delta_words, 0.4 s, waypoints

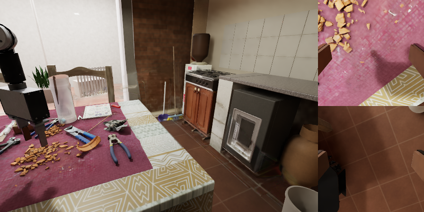R 530 236 215, -4 96 29, 100 4 0, 74. L -388 267 410, 0 100 0, 92 0 -40, 74. Base. Head 0 21. Camera 393, 0 35 94, 100 0 0

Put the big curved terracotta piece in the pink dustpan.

R right 0 L right 0 tipaway 0 B516487483
